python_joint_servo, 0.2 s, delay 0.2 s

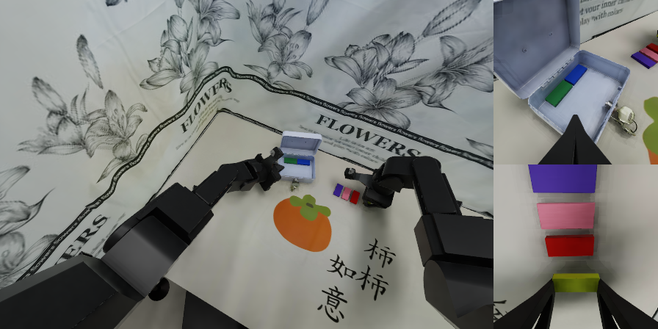R joints -16 20 -6 -60 18 71 58, 466 -367 27, -4 -9 -100, 87 -50 1, 43. L joints 26 1 -39 40 -1 -30 4, 565 -90 46, 41 -77 -48, -88 -47 -1, 0. Torso joints 0. Base. Camera 218 27 685, 49 0 -87, 0 -100 0
right.servo_j([-0.275, 0.354, -0.100, -1.048, 0.312, 1.245, 1.014])
right.gripper.move(0.043)
left.servo_j([0.447, 0.021, -0.672, 0.694, -0.024, -0.516, 0.075])
left.gripper.move(0.000)
torso.move(0.000)
base.move(0.000, 0.000, 0.000)

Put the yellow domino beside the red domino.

right.servo_j([-0.281, 0.361, -0.054, -0.999, 0.348, 1.209, 0.950])
right.gripper.move(0.037)
left.servo_j([0.442, 0.020, -0.670, 0.688, -0.023, -0.511, 0.063])
